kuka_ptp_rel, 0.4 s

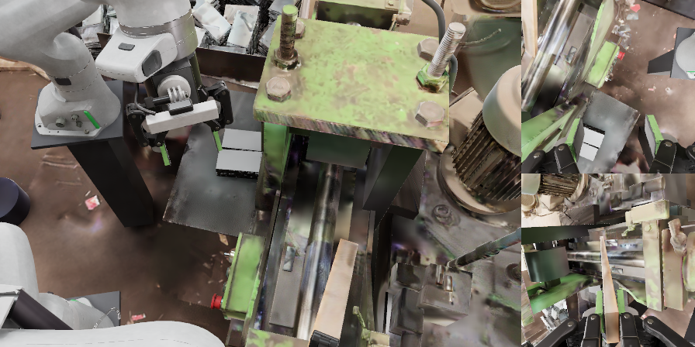R joints 13 -34 -41 -134 20 113 -3, 429 -432 414, 37 53 -76, -33 -69 -65, 15. L joints -55 -20 3 -128 -10 125 33, 294 -125 409, 6 -34 -94, -98 -18 0, 74. Camera 347 -490 974, 7 48 -87, 99 -14 0

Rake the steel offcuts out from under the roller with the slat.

R: PTP_REL {A1 0.18, A2 2.25, A3 -2.69, A4 3.22, A5 -0.10, A6 -3.68, A7 -1.22}
R: GRIP(0.4)
L: GRIP(74.9)
